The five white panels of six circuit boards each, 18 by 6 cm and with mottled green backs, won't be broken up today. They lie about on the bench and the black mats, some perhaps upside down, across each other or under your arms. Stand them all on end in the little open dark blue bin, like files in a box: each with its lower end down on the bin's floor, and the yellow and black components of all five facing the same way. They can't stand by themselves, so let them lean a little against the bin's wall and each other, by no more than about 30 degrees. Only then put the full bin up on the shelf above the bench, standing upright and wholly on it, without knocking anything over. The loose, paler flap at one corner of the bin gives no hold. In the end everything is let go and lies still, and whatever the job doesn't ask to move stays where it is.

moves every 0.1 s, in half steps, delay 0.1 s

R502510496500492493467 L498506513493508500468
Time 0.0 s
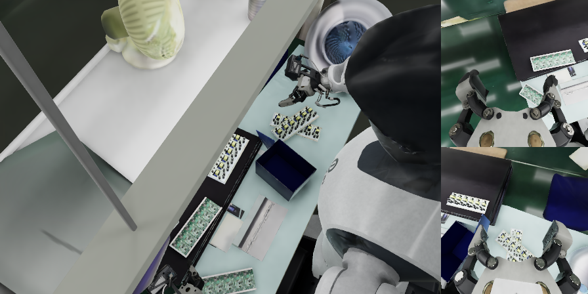C561 R549751439420556521524498597121e667728388 L469748289443558558571499570120e575736236

R504520491501484486467 L496512525485514497468
R511538487506470474479 L496522549470528497479
R516552479507460464495 L496530565459538496495
R519560477508454458500 L499536574454546501500
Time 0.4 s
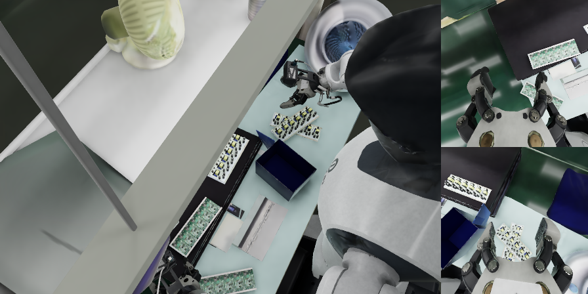C561 R552759435428570507503493600089e666724398 L468753298456571554583509556089e563735233

R521562476510450457500 L503542577453550502500e366472472
R525564476509448456500 L514548568454552504500e376462470
R527564475509448456500 L524552558454554508500
R527564479509452460500 L539554542456556512500
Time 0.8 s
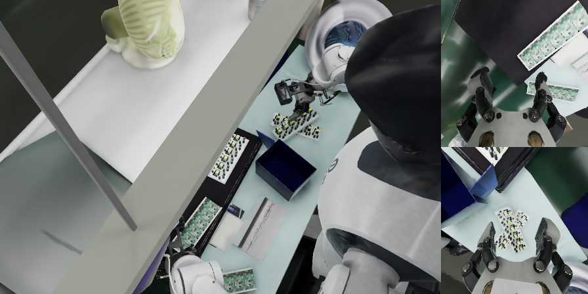C561 R557772430455589489464493593088e661715416 L471763311470586541595525516089e540731229

R526564480508454463500 L547552533460558514500e433466493
R518550487506466471500 L561548513461558513500e444456475
R509536495503476482500 L571546495461558513500
R501516497502488492500 L583540484466558513500
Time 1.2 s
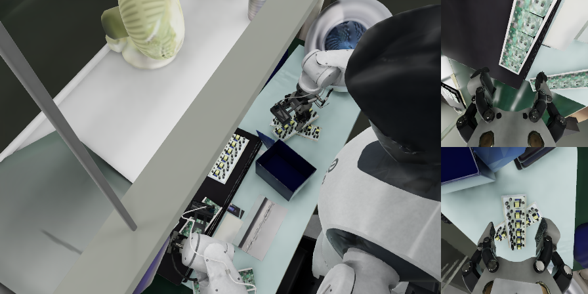C561 R562783426478596484440500580088e653710427 L483773315475593526589532468089e530724226

R497504499e492482514 L590536475468558512500e480462470
Re497476515 L594536459468556509500e478452462
L594534450470556508500
L592532447470556504500
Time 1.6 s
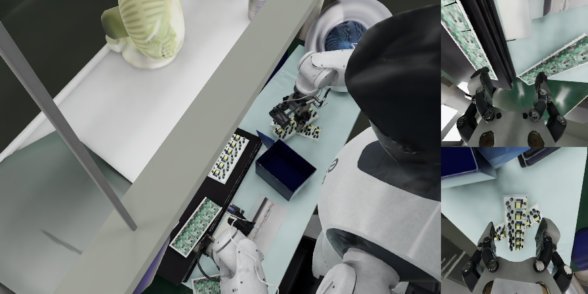C561 R562784426479597484439500579088e651708429 L500779307475596514565528429089e525717222

L592534444468558500500
L569530451467556499500e419434508
L548526458466556497500
Re500484507 L519516473475542501500
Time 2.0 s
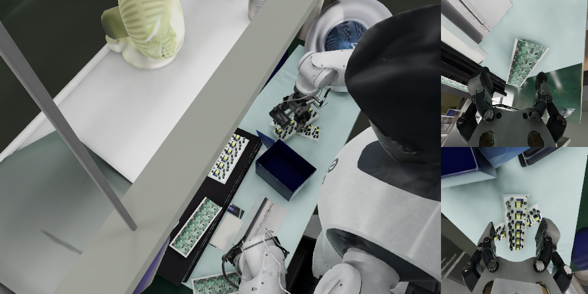C561 R562784426479597484439500579088e651708429 L516786298480598501531507405089e517709221

Re501484509 L503512485482528501500
L499506494491514501500
L496500500498506501500
hold
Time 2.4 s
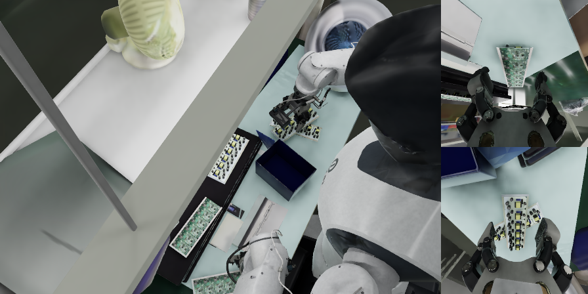C561 R562784426479597485439500579088e651707430 L517788296480598496519500402089e508702227

hold
hold
hold
hold
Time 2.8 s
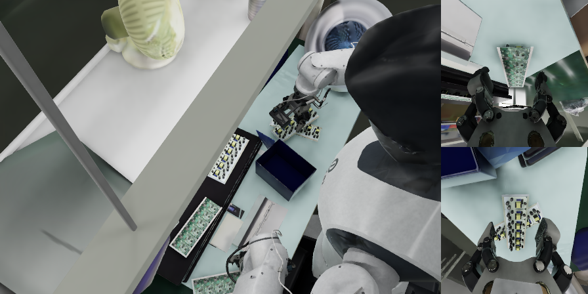C561 R562784426479597484439500579088e651707430 L516788296480598496519500402089e508702227

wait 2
L499514498
L500530496
L500540493
L502540496e484500521
L501528497499498498492e477490525
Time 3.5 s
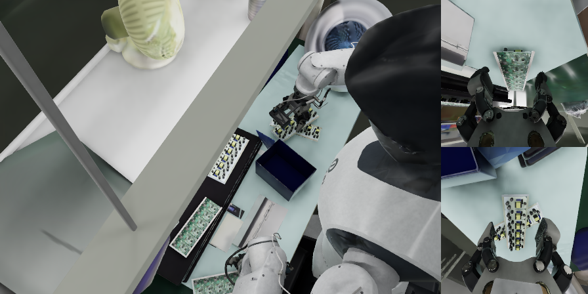C561 R562784426479597484439500579088e651706430 L516794295480598496519500402089e507703228

L496512500498500501492
L497504502498500501460
L501502502500500500460
L499502503501500502460e485488514
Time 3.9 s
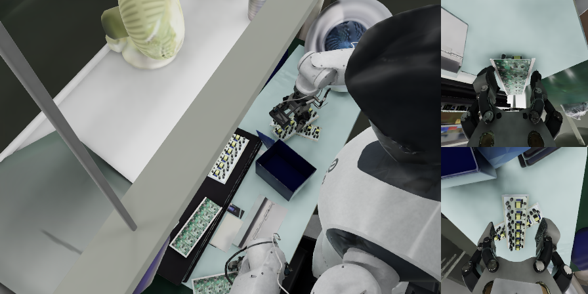C561 R562784426479597484439500579088e651706430 L516796295480598496519499402066e505702230

L498502501500500500460e485488514
L498502501500500500460
L498502501500498500460
hold
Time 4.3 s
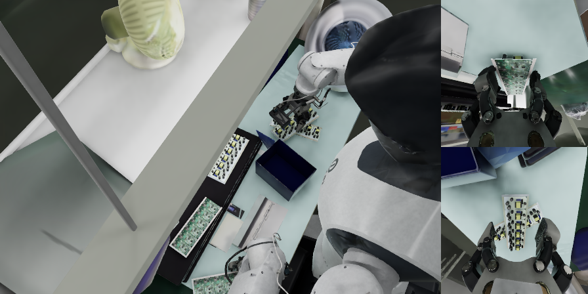C561 R562784426479597484439500579088e651706430 L516796295480598496519500402066e503700231

hold
L500494500
L500486500
L505458513508494493490
L507434524514488487490e488448484
L516420551524482477490e488442484
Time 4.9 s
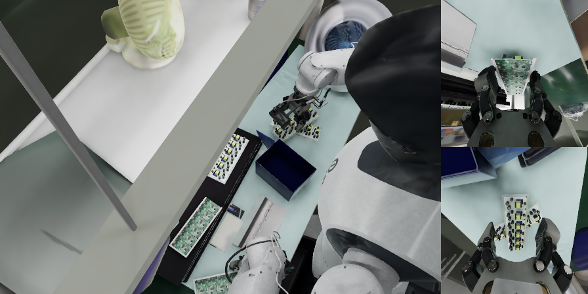C561 R562784426479597484439500579088e651706430 L518789297486599499524502403066e503696229

L526418573533478469490
L528420588533478465490
L530424591530482460490
L526426596530484460490
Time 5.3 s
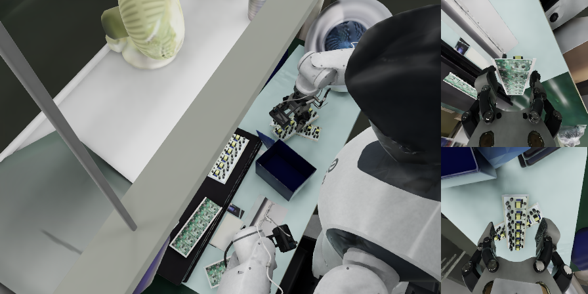C561 R562784426479597484439500579088e651706430 L527773313514597520540513409066e502689227

L520428595528484461490
L524430597527486459490
L527432598528488456490
L527432598528490456490
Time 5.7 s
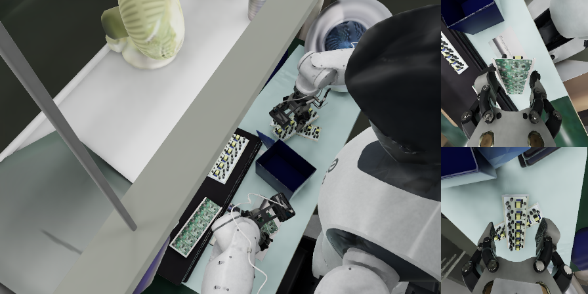C561 R562784426479597484439500579088e651706430 L533758331540582540553515416066e500689230

L527434598527490454490
L529436597528490453490
L528438595527488452490
L529442594528490449490
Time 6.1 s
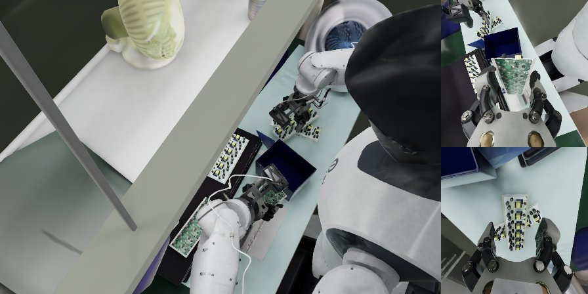C561 R562784426479597484439500579088e651706430 L539745351561555558563511423066e498695238

L529446594531490450490
L526466589529490451490
L525482583529492451490
L519504561522492462490
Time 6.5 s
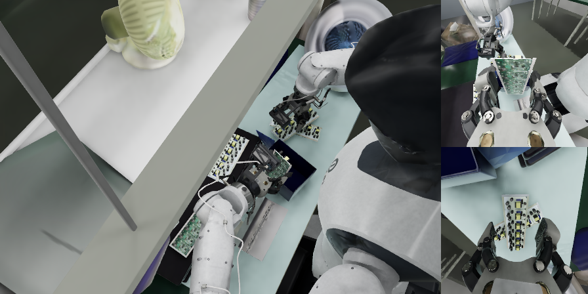C561 R562784426479597484439500579088e651706430 L545736369570516569570503428065e499705247

L513518539513494474490
L506512518505496485490
L502504508501498495490
L499498503
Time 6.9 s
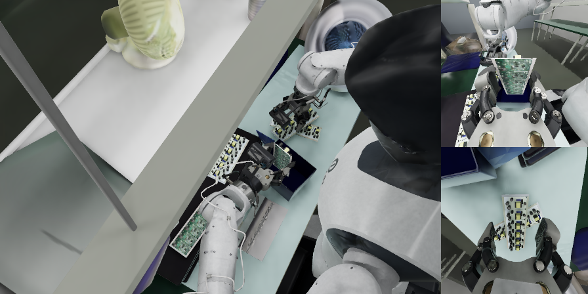C561 R562784426479597484439500579088e651706430 L547738373570504572572499430065e502713252

L499498503
L499498503
L499498503
L499498503
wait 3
L500516500
L497532499
L498556497
L499570494
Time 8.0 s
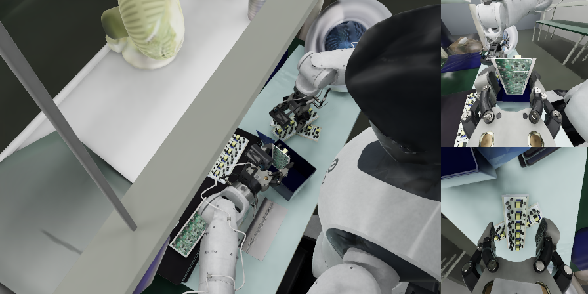C561 R562784426479597484439500579088e651706430 L546743374569503572572500431065e504715253

L500574493
L500570496
L501558497
L500548496
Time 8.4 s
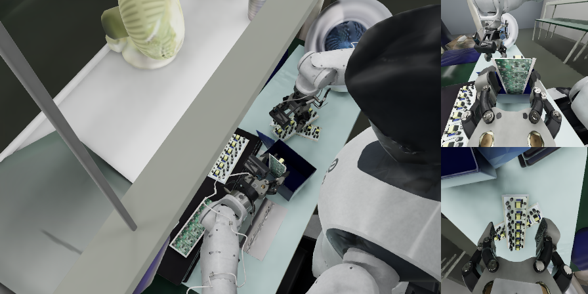C561 R562784426479597484439500579088e651706430 L546757373569503572572500431065e506719256

L501536497
L501530497e498500517
L502520499e495496515
L500514500
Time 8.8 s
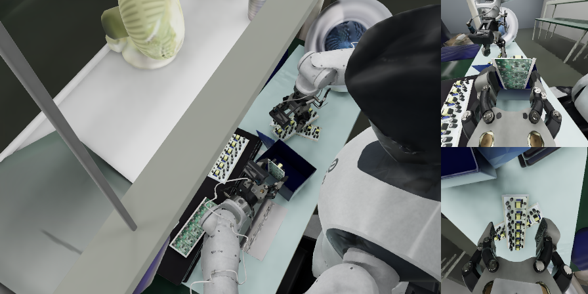C561 R562784426479597484439500579088e651706430 L546763373569503572572499431065e507721259

L500504500500502500516
L500502500500502500516
L500502500500502500513
hold
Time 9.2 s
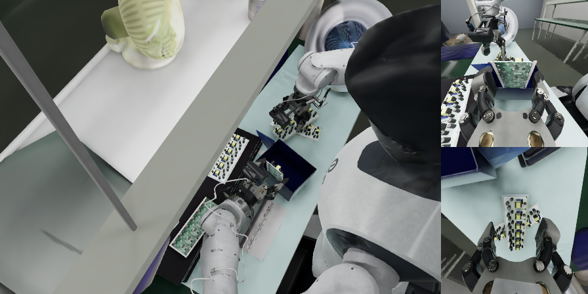C561 R562784426479597484439500579088e651707430 L546763373569502572572499431080e507720260

hold
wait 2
R499514498 L498494497
R498530497 L497486495
R498540492 L493466492
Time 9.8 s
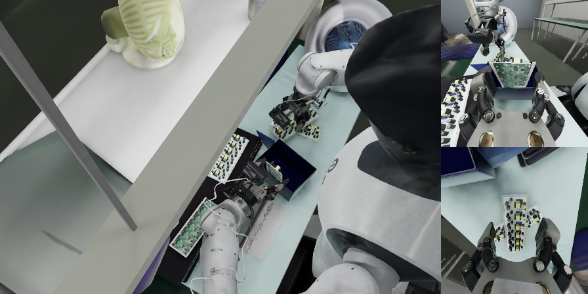C561 R561786426479597485439499579088e650708429 L546762372570503571571499430080e506719259

R496540493 L490452490
R497526495498500501492 L489454493
R498514497498500501492 L490464494
R499506498500500500460 L495480496
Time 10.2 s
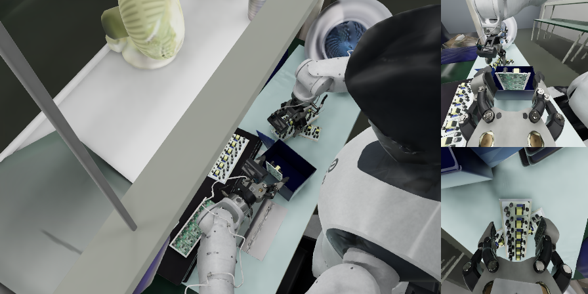C561 R561791425479596485439499579082e650712428 L544754371570503571571499430080e504717256

R501504497500500500460e497492506 L496492498
R502502499500500500460e498490508 Le491488501
R502502503500500500460 Le492490502
R500502500500500500460
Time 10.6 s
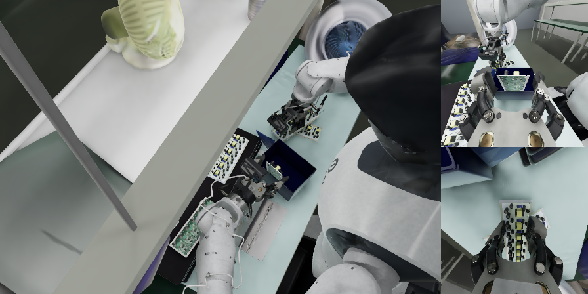C561 R561792425478596484439499579044e649711428 L544753371570503571571499430080e503715255

R501500502499500498460
R501500502500500500460
hold
hold
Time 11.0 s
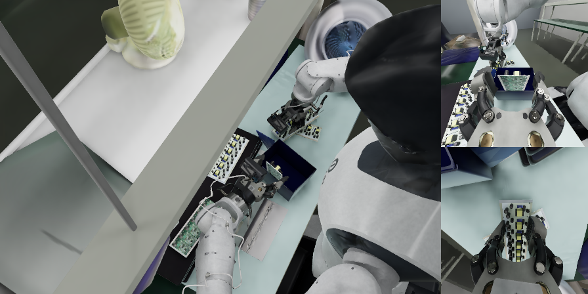C561 R561792425478596484439499579044e649711428 L544753371570503571571499430080e503715255

hold
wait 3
R502492499 L484504488498498504508
R502484499 L468508477497496506508
R500456500494498510490 L436518454491494512506
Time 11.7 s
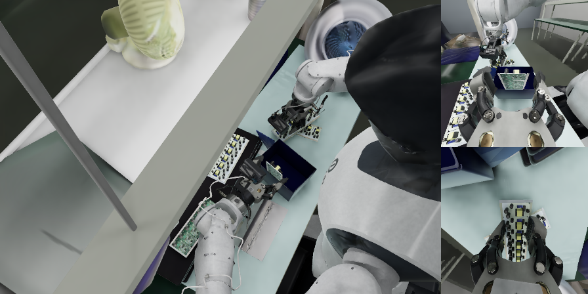C561 R561791425479596484439500579044e651707429 L541754368569505572572500431086e502713252

R501430497486496520490 L414524436488494519500
R490412483478490529490 L397528426485492522500
R479406464467486535490 L395526422487490521500
R466414441465486532490e510456506 L393526419487490521500
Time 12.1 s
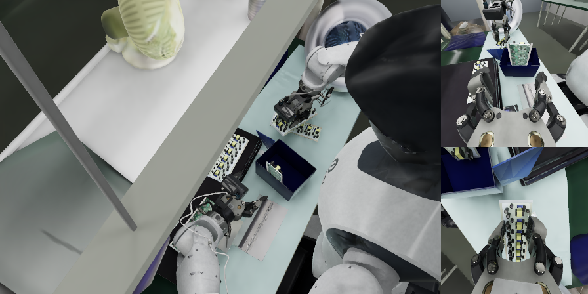C561 R557773420460585465434500575044e654693433 L522759354563521575576504435088e501705242

R454424429466488529490e491470512 L390528418484490521500
R450422418466486529490 L389528417483488522500
R451418415465488532490 L389528417484488523500
R460412415466490534490 L391528415484488523500
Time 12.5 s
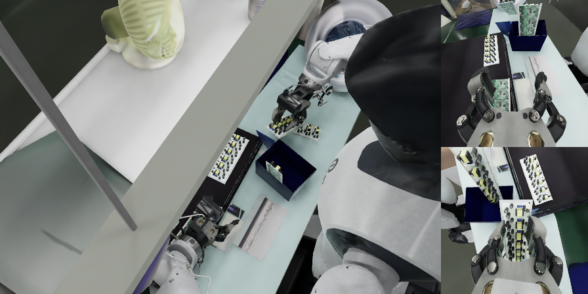C561 R547756403447562442428503569044e655689434 L500765337553539576579509440088e501697233

R469412414468492532490 L392528417483488522500
R481414412462498538490e526546473 L396530421482490520500
R494422411459502540490e539564456 L399532427482492520500
R519454422457506541490 L426528448483494515500
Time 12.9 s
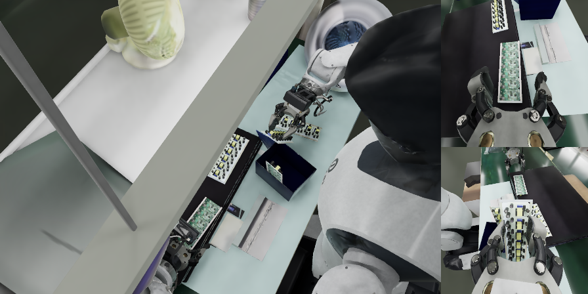C561 R543739386437529428425501566044e658696428 L479771321541555573581515443088e502693229

R533476434456510544490 L450526466487496510500
R533498458463510531490e540556433 L478516485494498506500
R525506479473508521490e515514475 L494506497
R514510492489504509490 Le493488504
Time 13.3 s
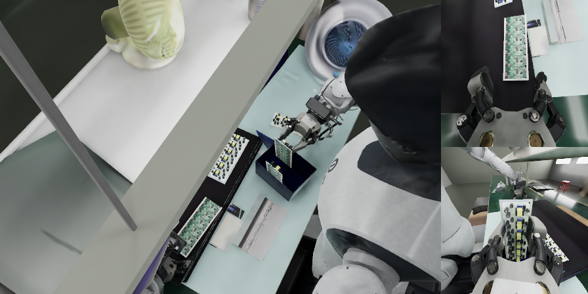C561 R549735376430494429429499570044e666709416 L473774317537560571582515444088e501692230

R505508497 Le493488504
hold
hold
hold
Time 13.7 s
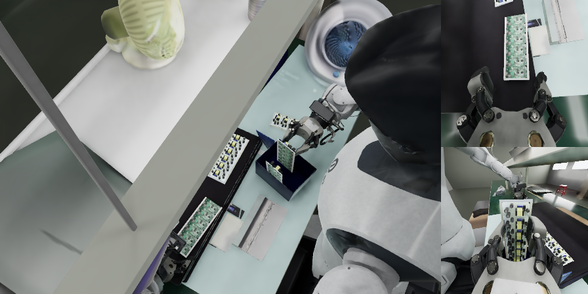C561 R550737376429493430430500571044e667709416 L473774317537561571582515444088e501691230

hold
hold
hold
hold
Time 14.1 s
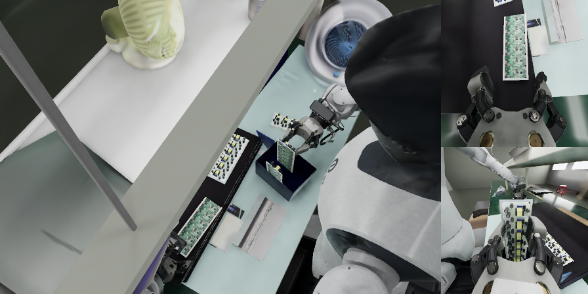C561 R549737376429492430430500571044e667709415 L473774316537561570582515444088e500691230

hold
hold
R497514499
R498530497
R497552495e478516510
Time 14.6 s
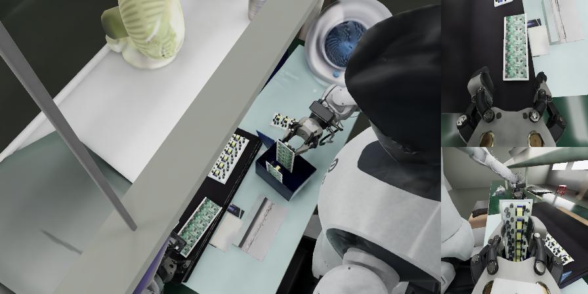C561 R549740375429493430430499571044e666711415 L473774317537561570582515444088e500691230

R495566496e472524512
R497572495
R495564496
R496552498
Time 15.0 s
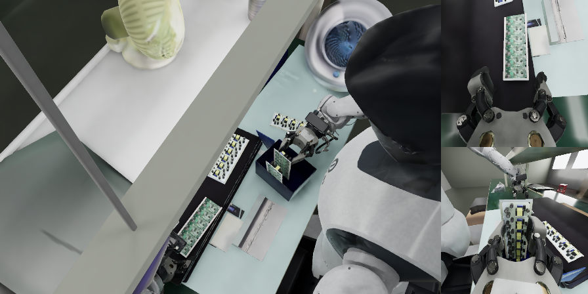C561 R549753375429493430430499571044e662716415 L473774317537561570582515444088e500691230

R496544498e479518503
R496532498e480510509
R501526497
R500516500
